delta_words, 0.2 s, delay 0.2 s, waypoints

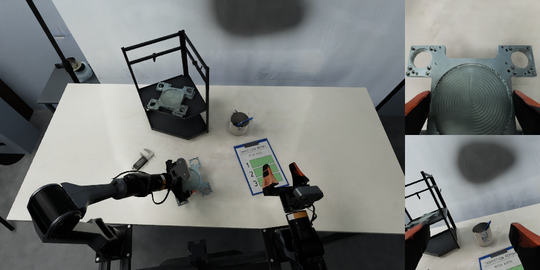R 226 668 285, -17 -6 98, 91 37 18, 100. L -73 863 319, 57 77 30, 37 10 -93, 94. Camera 920, -2 86 52, 100 2 0

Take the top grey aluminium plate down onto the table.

L right 2 down 48 near 6 tipnear 7 cw 1 close 12
